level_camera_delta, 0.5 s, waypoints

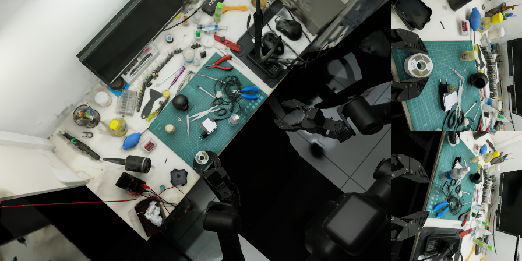R 343 1299 208, -67 66 33, 44 0 90, 69. L 30 1403 30, -44 67 60, 80 0 60, 55. Camera 1434, 0 99 10, 100 0 0

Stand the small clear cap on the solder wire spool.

R500500500499500500501 L503488496500500500515
